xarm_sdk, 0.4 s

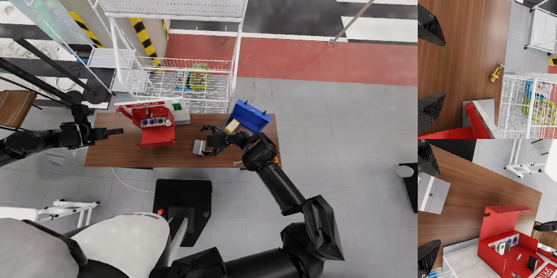R 404 -199 180, 10 75 -66, 97 9 24, 98. L 458 272 157, 40 4 -92, 13 -99 1, 77. Camera 240 -253 854, 26 0 -97, 2 -100 0
right.set_servo_cartesian([404.0, -198.5, 179.8, 160.0, -45.6, 109.7])
right.set_gripper_position(850)
left.set_servo_cartesian([458.0, 271.6, 156.7, 179.4, -23.5, 7.9])
left.set_gripper_position(670)

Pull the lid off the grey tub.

right.set_servo_cartesian([392.1, -226.2, 128.5, 169.0, -53.6, 96.7])
left.set_servo_cartesian([457.8, 271.7, 156.9, 179.4, -23.5, 7.9])
left.set_gripper_position(666)
